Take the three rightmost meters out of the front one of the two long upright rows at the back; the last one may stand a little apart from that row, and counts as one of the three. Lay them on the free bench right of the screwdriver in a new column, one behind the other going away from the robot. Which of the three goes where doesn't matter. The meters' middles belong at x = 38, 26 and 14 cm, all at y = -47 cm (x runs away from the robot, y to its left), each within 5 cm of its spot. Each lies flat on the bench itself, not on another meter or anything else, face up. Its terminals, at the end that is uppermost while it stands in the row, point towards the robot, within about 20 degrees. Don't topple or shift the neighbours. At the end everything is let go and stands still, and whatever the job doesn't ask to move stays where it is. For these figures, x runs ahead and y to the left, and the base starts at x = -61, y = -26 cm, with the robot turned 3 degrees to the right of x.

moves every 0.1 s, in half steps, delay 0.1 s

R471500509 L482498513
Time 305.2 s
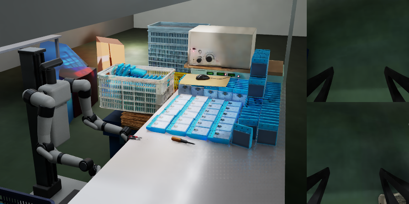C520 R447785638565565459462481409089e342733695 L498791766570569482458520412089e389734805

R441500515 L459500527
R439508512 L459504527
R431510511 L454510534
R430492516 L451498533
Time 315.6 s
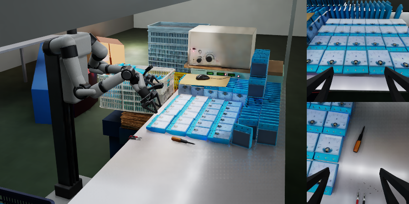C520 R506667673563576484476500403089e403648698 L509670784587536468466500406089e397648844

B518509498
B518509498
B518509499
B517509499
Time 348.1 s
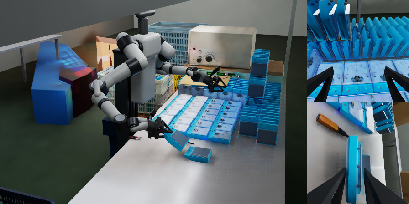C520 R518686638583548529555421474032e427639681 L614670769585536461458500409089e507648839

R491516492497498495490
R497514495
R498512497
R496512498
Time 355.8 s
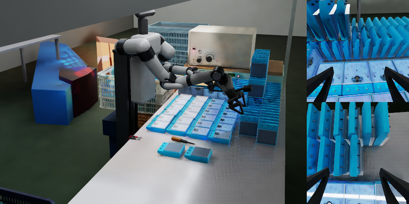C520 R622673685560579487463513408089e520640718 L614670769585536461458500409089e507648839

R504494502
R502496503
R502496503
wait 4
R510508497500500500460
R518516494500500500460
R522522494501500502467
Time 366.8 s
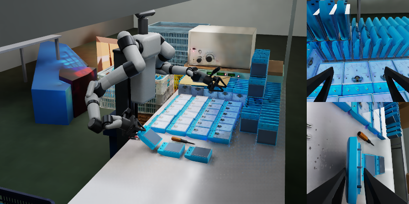C520 R485688649579552532560424474031e420647702 L614670769585536461458500409089e507648839

R497512499
R497512499
R497512499
R496510498
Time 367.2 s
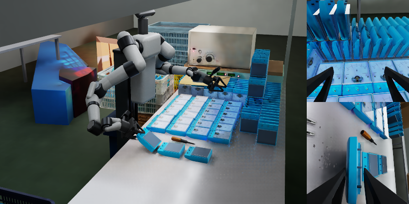C520 R484691649579552532560425474031e422648701 L614670769585536461458500409089e507648839

R499504498
hold
hold
R498502504
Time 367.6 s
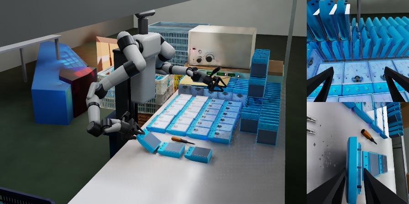C520 R484692648580552531560424474031e423648700 L614670769585536461458500409089e507648839

R498502504
hold
R498504501500500500540
R498508501500500500540
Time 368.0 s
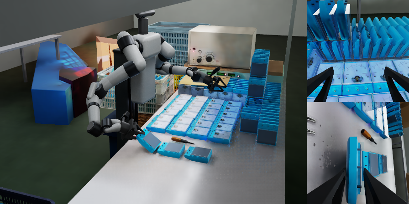C520 R484692649580551531559424474033e423648700 L614670769585536461458500409089e507648839

R498514501500500500540
R500514500500500500536
R499514498500500500521
R499514498499500498511
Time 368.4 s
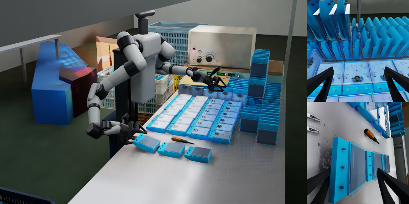C520 R484696649580552531560424473084e424649700 L614670769585536461458500409089e507648839

R487506501
R473500502
R456498504
R451498507
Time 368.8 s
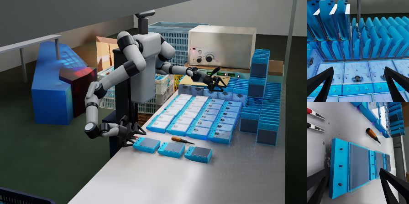C520 R481698649581550531558423473089e422646698 L614670770585536461458500409089e507648839

R464484498
R483470487
R495452471
R496442461
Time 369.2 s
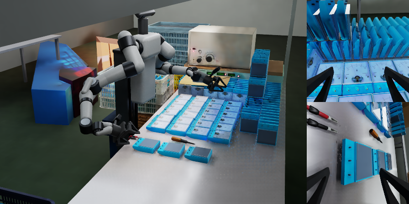C520 R474695648580551531559424473089e416640695 L614670770585536461458500409089e507648839

R497462474
R498490492
hold
hold
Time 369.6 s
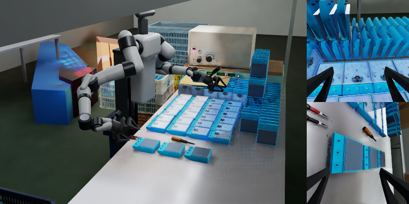C520 R474688644580551532559423476089e415635691 L614670770585536461458500409089e507648839

hold
hold
hold
hold
hold
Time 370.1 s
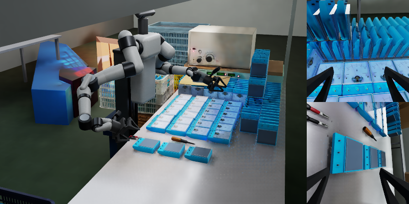C520 R474689644580551531559423475089e414635691 L614670770585536461458500409089e507648839

hold
hold
hold
hold
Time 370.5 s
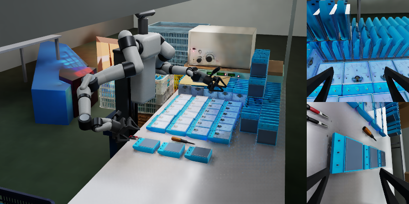C520 R474689644580551531559423475089e414635691 L614670770585536461458500409089e507648839

hold
hold
hold
hold
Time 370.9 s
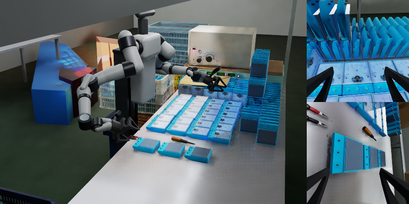C520 R474689644580551531559423475089e414635691 L614670770585536461458500409089e507648839

hold
hold
hold
hold
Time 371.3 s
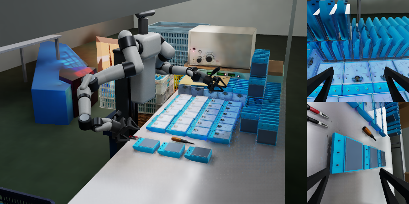C520 R474689644580551531559423475089e414635691 L614670770585536461458500409089e507648839

done
